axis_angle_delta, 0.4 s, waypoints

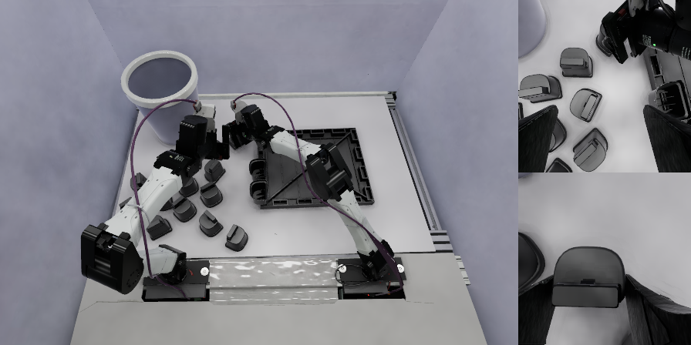R 515 122 54, 62 56 -55, 64 -77 -5, 63. L 355 186 222, 82 -17 -54, -17 -98 5, 86. Camera -169 45 960, 49 0 -87, -2 -100 -1

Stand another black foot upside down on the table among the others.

right position: -0.4 -0.3 -0.1; rotation: -0.66 0.75 -0.01 0.4; gripper: 8.1
left position: -0.5 0.1 -0.6; rotation: 0.11 0.99 0.06 3.5; gripper: 8.6
